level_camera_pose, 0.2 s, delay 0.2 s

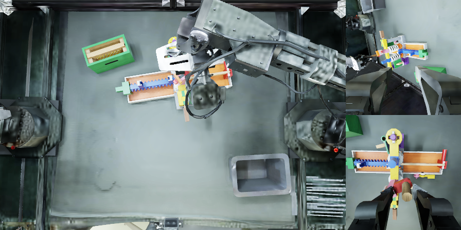R 40 495 157, -2 100 1, 98 2 18, 32. L -318 383 28, 71 70 0, -70 71 4, 35. Camera 717, 0 100 7, 100 0 0
R510624289498600501598502518032 L421596257571570500430571504035

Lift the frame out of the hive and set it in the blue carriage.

R511615288498600500598501518032 L426599260566575501425566490035
